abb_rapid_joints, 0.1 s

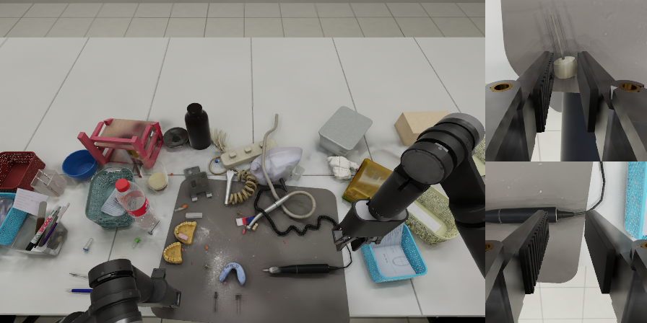R joints -42 57 60 -102 56 125 39, 451 -353 144, 0 -1 -100, 0 -100 1, 27. L joints -105 -108 152 -103 -5 125 -66, 346 71 32, 2 -1 -100, -1 -100 1, 18. Camera 254 -114 771, 57 0 -82, 0 -100 0
T_ROB_R: MoveAbsJ [-41.9,56.8,59.8,-101.5,56.1,124.6,38.7], vmax, fine, tool0;
T_ROB_R: g_MoveTo 27.4;
T_ROB_L: MoveAbsJ [-104.6,-108.1,152.0,-102.8,-5.0,124.8,-66.0], vmax, fine, tool0;
T_ROB_L: g_MoveTo 17.7;

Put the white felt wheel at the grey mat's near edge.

T_ROB_R: g_MoveTo 30.2;
T_ROB_L: MoveAbsJ [-104.3,-107.6,152.3,-102.1,-4.9,123.9,-66.0], vmax, fine, tool0;
T_ROB_L: g_MoveTo 13.3;
